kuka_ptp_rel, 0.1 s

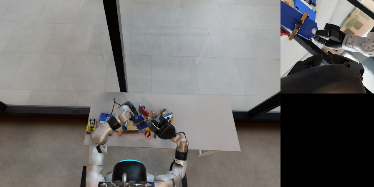R joints -21 -31 -15 -5 -67 -55 -40, 288 -94 292, 63 73 -28, -31 57 76, 19, tips -20 75 128, -20 99 122, -51 43 53. L joints -97 22 -72 36 -56 73 -7, 345 -18 209, -34 -63 -70, 89 3 -46, 10, tips 19 74 123, 13 85 122, 47 33 51. Camera 31 -30 1110, 45 -1 -89, 0 -100 2

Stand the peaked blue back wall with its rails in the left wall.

R: GRIP(24.8)
L: PTP_REL {A1 -0.80, A2 -2.75, A3 -2.99, A4 2.40, A5 2.30, A6 -1.14, A7 -1.07}
L: GRIP(0.0)
